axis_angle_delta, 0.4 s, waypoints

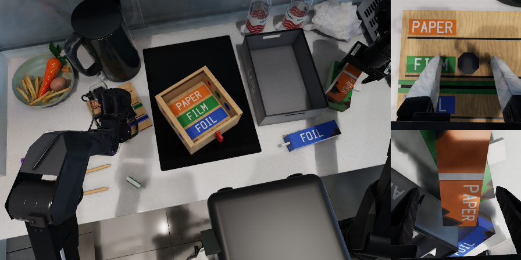R 405 -490 109, 3 -5 -100, -79 -62 0, 71. L 511 215 27, 68 18 -71, 26 -97 1, 47. Camera 162 40 743, 29 -7 -96, -24 -97 0

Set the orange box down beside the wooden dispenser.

right position: 0.0 -0.2 -4.1; rotation: -0.11 -0.59 0.80 0.1; gripper: 7.2
left position: -0.1 0.0 -0.1; rotation: 0.65 0.72 0.24 0.2; gripper: 4.8
